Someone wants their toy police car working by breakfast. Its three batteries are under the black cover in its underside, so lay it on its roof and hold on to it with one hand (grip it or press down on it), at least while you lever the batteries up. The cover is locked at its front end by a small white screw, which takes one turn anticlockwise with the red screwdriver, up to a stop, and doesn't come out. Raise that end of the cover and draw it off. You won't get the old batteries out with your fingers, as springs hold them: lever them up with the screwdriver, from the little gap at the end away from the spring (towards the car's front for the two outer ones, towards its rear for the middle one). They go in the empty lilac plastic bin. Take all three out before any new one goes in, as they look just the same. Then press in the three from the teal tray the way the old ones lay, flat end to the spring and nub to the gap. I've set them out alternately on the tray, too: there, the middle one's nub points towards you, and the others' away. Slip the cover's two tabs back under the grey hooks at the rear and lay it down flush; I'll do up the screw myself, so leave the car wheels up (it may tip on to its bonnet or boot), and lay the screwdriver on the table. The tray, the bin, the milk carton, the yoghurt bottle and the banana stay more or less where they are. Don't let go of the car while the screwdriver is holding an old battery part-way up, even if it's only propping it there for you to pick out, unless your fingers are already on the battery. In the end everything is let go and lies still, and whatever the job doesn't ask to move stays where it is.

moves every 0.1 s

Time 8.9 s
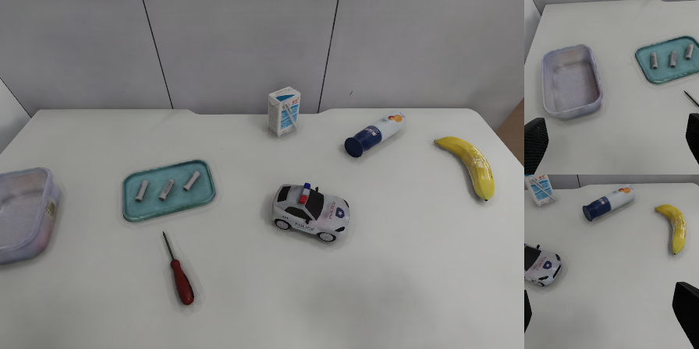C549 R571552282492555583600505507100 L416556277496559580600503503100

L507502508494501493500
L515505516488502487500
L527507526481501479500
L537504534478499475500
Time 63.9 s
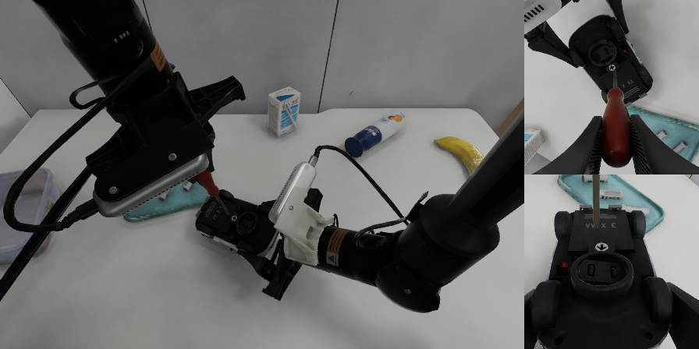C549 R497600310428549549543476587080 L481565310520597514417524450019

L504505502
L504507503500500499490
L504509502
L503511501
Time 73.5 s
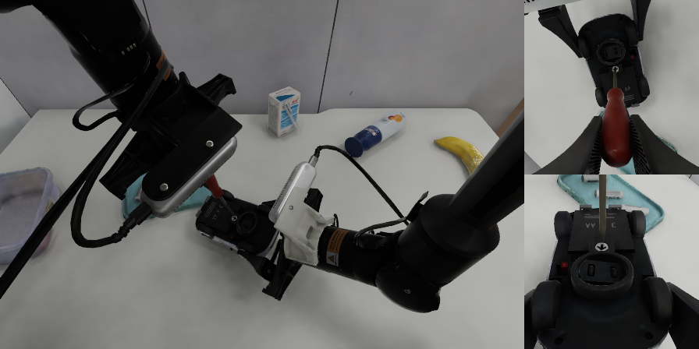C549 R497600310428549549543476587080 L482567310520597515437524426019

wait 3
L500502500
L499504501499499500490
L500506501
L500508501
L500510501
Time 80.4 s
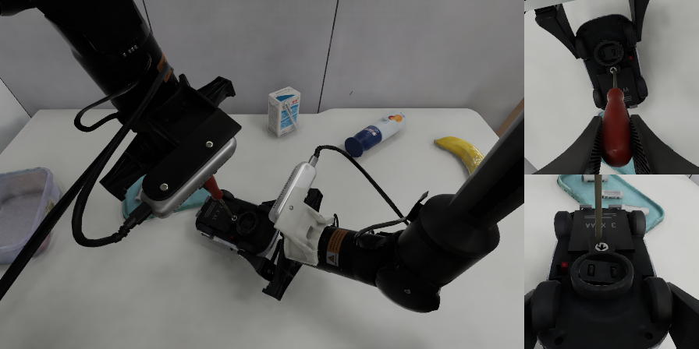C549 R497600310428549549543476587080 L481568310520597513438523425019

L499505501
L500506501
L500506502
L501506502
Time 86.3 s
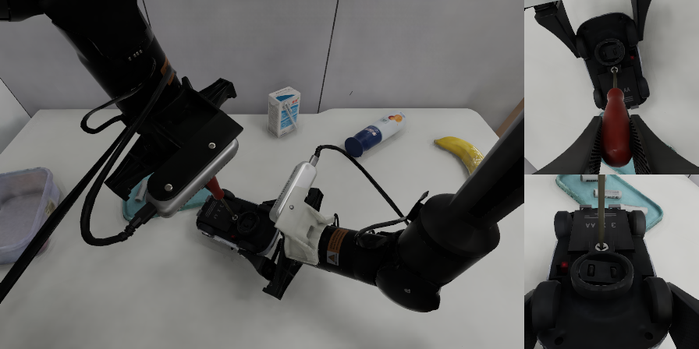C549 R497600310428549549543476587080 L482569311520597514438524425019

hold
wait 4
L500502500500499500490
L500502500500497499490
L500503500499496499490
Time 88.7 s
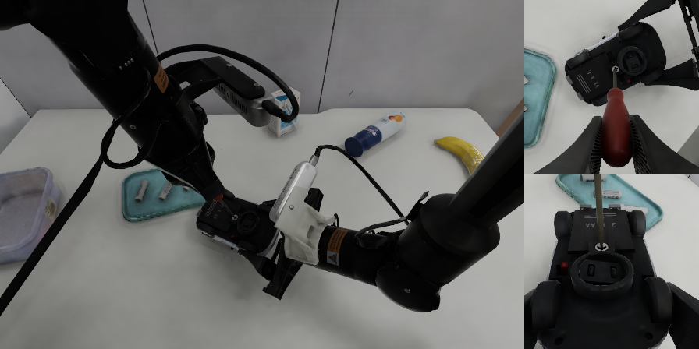C549 R497600310428549549543476587080 L481569309521597514566496425019

L501504498488446492490
L502504498488446492490
L502503498488446493490
L502503499487447493490
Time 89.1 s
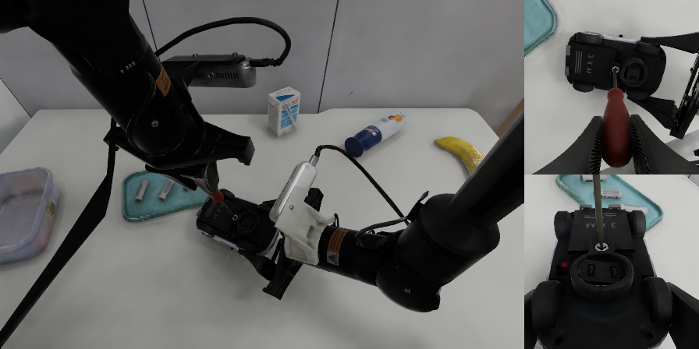C549 R497600310428549549543476587080 L482569308522597514596482479019

L502503499487447493490
L502503500487447493490
L502504500487446493490
L502504500487446493490
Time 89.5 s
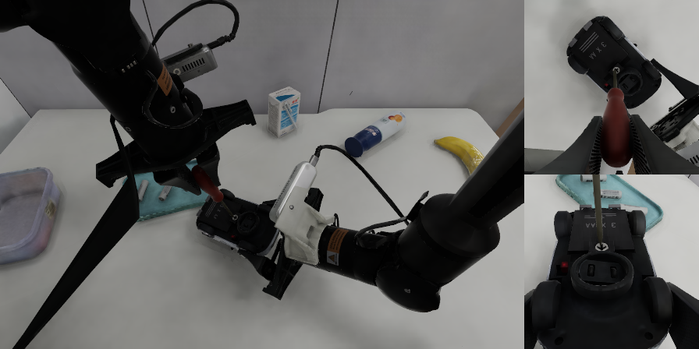C549 R497600310428549549543476587080 L482569308522597514588474539019

L503504501487447493490
L503504501487449494490
L503504502488452494490
L502504501490460496490
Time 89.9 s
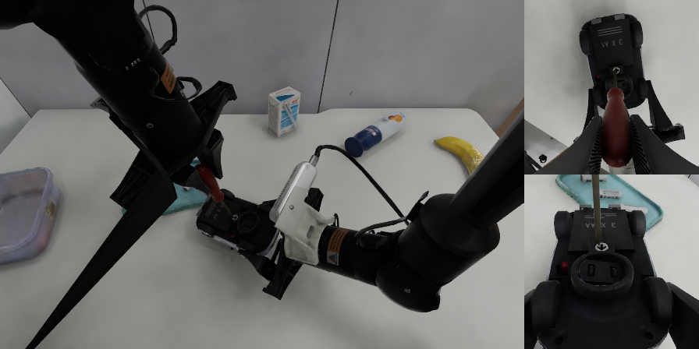C549 R497600310428549549543476587080 L483568308522596514550476584019

L502504501492467497490
L501505501495481499490
L501504501497491500490
L501504501
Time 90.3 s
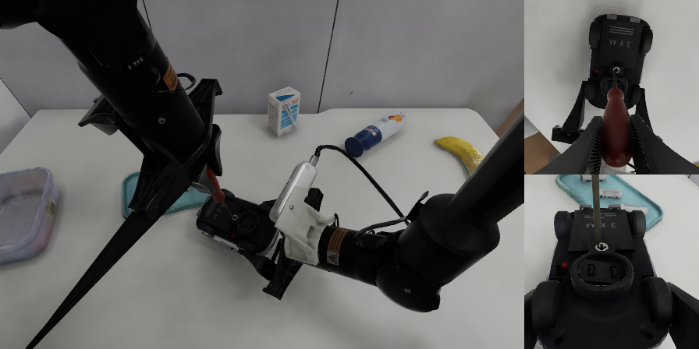C549 R497600310428549549543476587080 L483568308522596514529479593019

L501504501
L501504501
L500504501
L500504501
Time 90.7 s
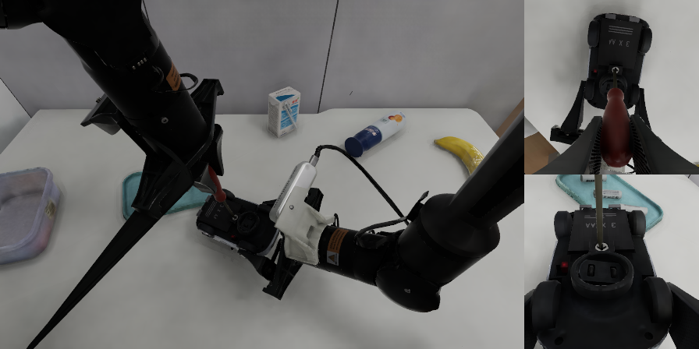C549 R497600310428549549543476587080 L484569309522596514529479594019

L499503500
L499503500
L499503499
L499502499
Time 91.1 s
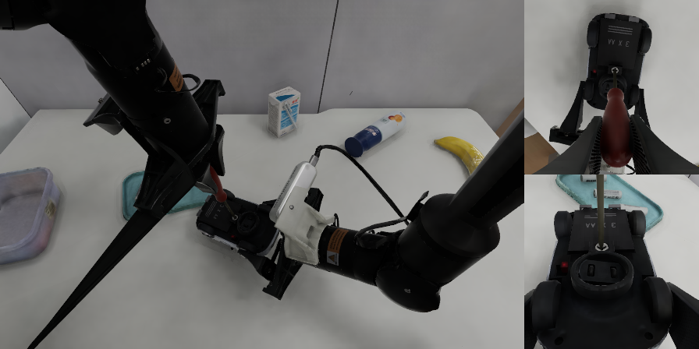C549 R497600310428549549543476587080 L484569309522597514529480594019

L499501499
L499502499
L499501499
L499501499
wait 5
L498496498501501501490
L497491497501503501490
L496487497502505501490
L495483496502507501490
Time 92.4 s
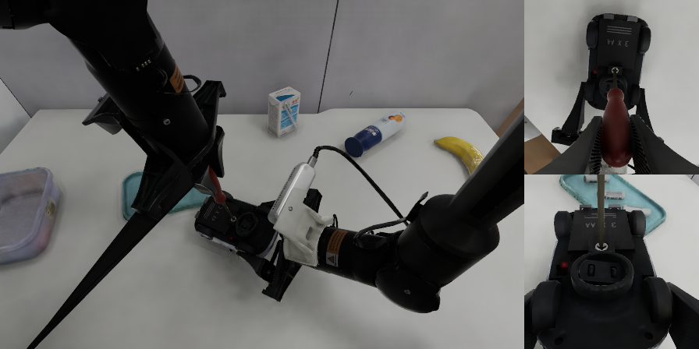C549 R497600310427549548542476587080 L483568308520597514532480593019

L495477496504513502490
R502500501 L494472497506519502490
R502500501 L501472509515525501490
R501500501 L508473522523529500490
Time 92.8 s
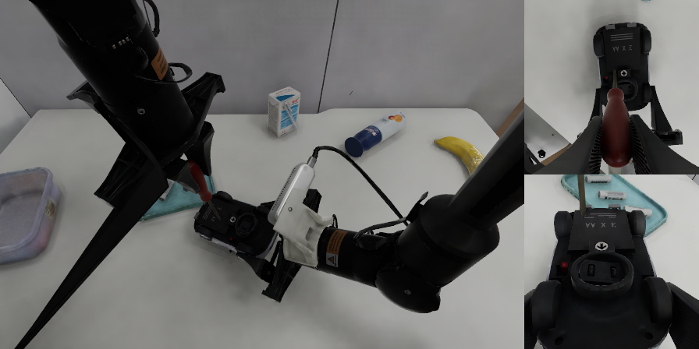C549 R496600309427549548542476588080 L480564307516598514551480583019

L515480535530530500490
L521485545534531499490
L525495549534532500490
L527504550533533502490
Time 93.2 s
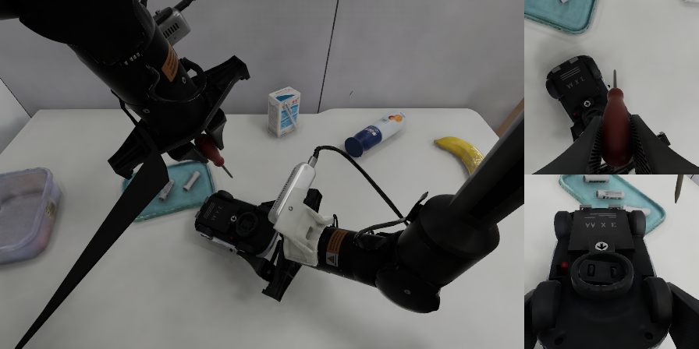C549 R497600310428549549543476587080 L483564319520591537576462552019

L529512550532534504490
L529517550531535505490
L529517550531535504490
L529517549530536504490
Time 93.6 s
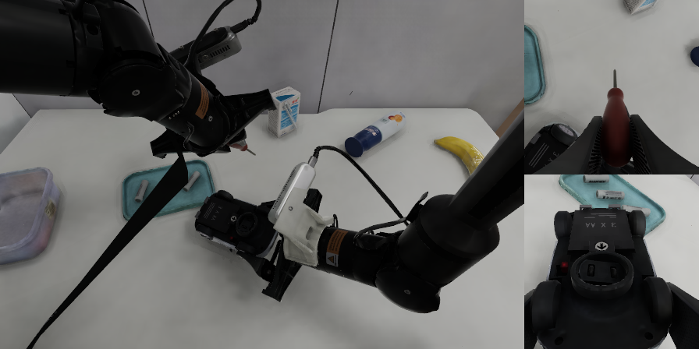C549 R497600310428549549543476587080 L490574334528580553592462509019

L529516547529537504490
L529516544528538504490
L528515541527539503490
L527514539526540502490
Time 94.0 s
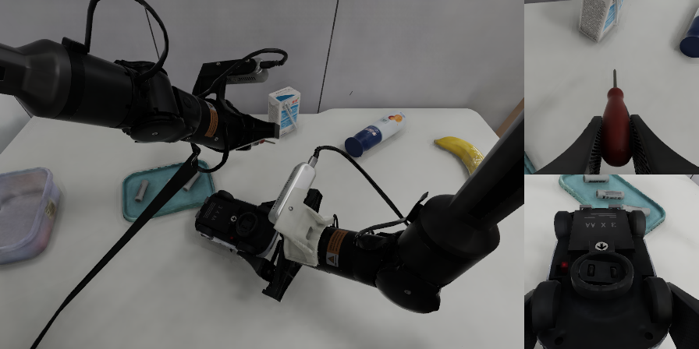C549 R497600310428549549543476587080 L495585348544570557589474463019

L525513536525540501490
L525510534525541500490
L523507530525540499490
L521506526524539498490
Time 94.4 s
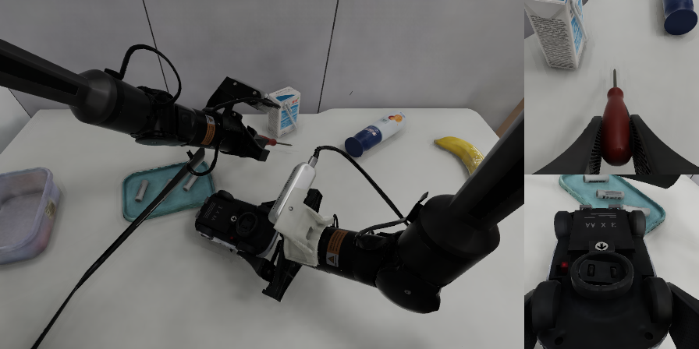C549 R497600310428549549543476587080 L499596359563561548566491426019

L517509517518528497490
L514511510512518495490
L512513505508510495490
L510517503505505495490
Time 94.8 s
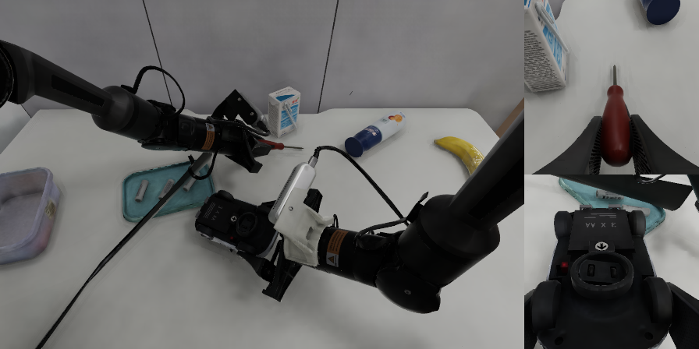C549 R497600310428549549543476587080 L502603362572555542550500413019

L506522502503503496490
L504527502501501497490
L502525501
L501521501
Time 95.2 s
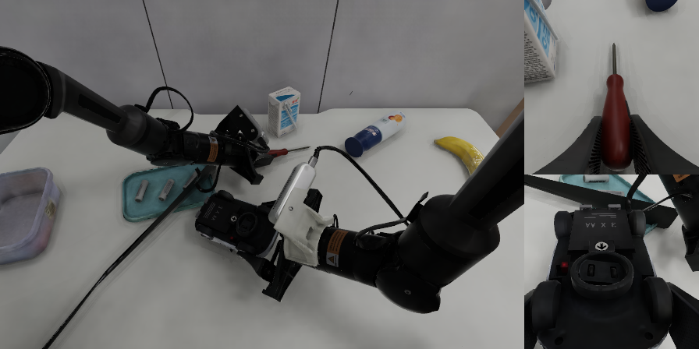C549 R497600310428549549543476587080 L503611362574553541549500413019

L501511501
L501505501
L501501501
L501499502
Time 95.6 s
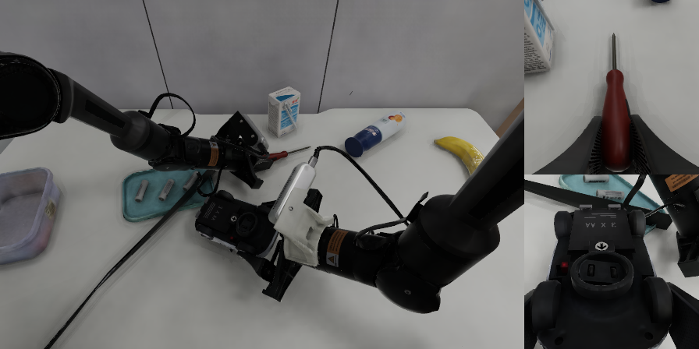C549 R497600310428549549543476587080 L503613362574554541549500413019

L501499502
L501499502
L501498501
L501498501
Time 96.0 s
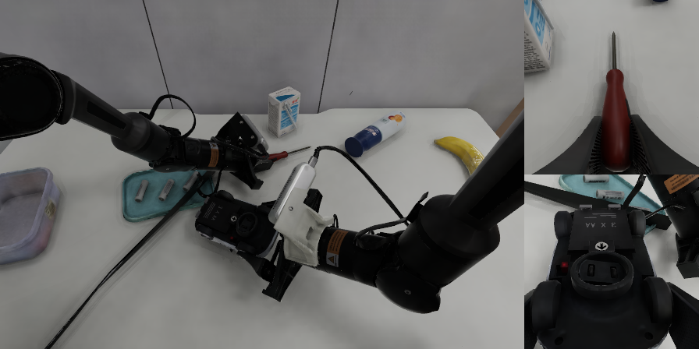C549 R497600310428549549543476587080 L503614362574553541549499413019

L501498501
L501497501
L501497501
L501498501
L501498501
L501498501501500499526
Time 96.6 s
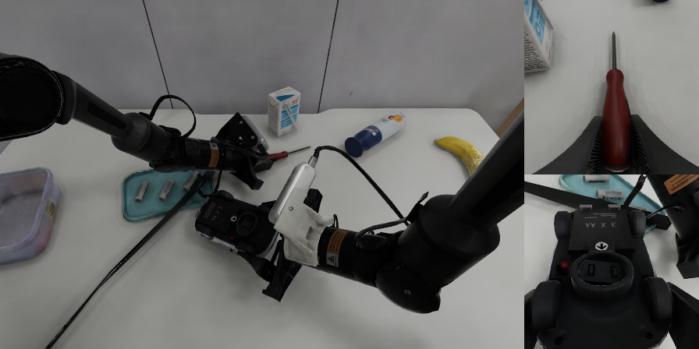C549 R497600310428549549543476587080 L503614362574553541549499413023

L501498501501500500526
L501497501501500499518
L501495501
L501495501
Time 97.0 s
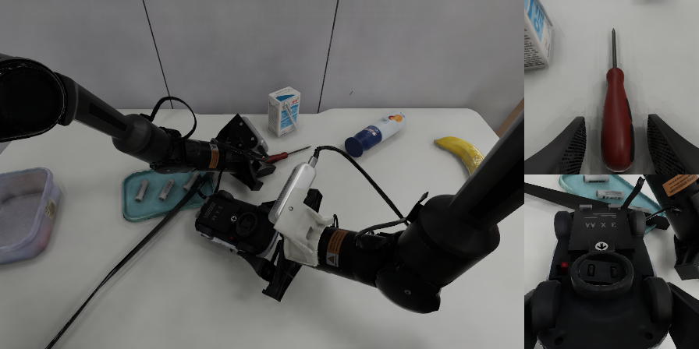C549 R497600310428549549543476587080 L503615362574553541549500413044

L501495500
L501496500
L497483498
L493469495
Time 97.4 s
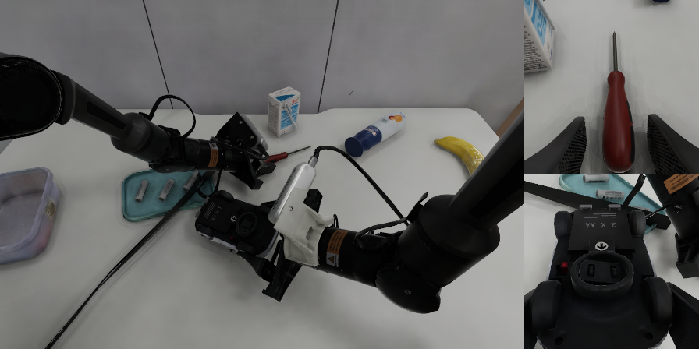C549 R497600310428549549543476587080 L502612362574552542549500413044

L492465492493492498500
L493469490486484497500
L494479487479476496500
L495485484476471496500
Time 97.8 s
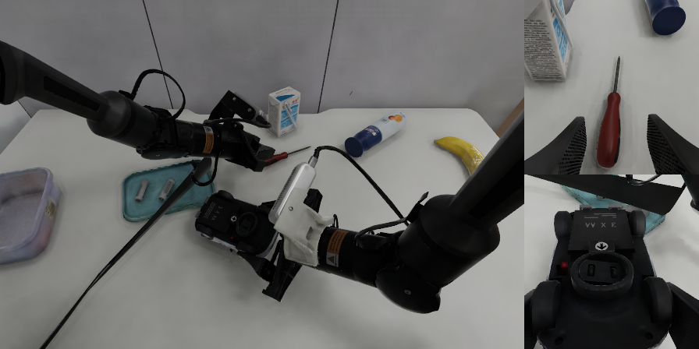C549 R497600310428549549543476587080 L501601359569555547563487423044

L494488482474469495500
L493489480474468494500
L492490479474467493500
L492490478474467493500
